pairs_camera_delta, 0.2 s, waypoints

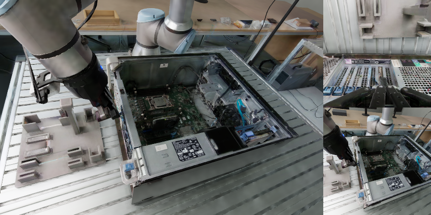R -123 18 429, 17 56 81, -32 -75 58, 0. Camera 501, 17 -65 -74

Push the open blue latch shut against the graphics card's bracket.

position x=+0 y=+3 z=+3 rotation rx=+0.0 ry=-0.1 rz=-0.1
